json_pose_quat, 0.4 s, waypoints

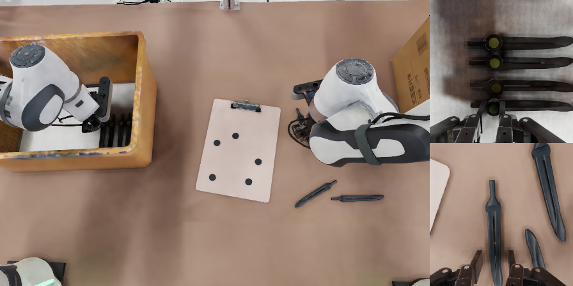R 456 -252 12, -1 0 -100, 27 -96 0, 38. L 483 405 27, 0 0 -100, -100 -6 0, 20. Camera 134 -24 853, 33 7 -94, 4 -100 -6
{"right": {"position": [0.456, -0.252, 0.012], "rotation": [0.000, 0.991, 0.136, -0.003], "gripper": 0.038}, "left": {"position": [0.483, 0.405, 0.027], "rotation": [0.001, -0.727, 0.687, 0.001], "gripper": 0.020}}

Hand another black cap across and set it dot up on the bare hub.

{"right": {"position": [0.455, -0.253, 0.014], "rotation": [0.001, 0.991, 0.137, -0.001]}, "left": {"position": [0.483, 0.404, 0.027], "rotation": [-0.001, -0.727, 0.687, 0.000], "gripper": 0.000}}
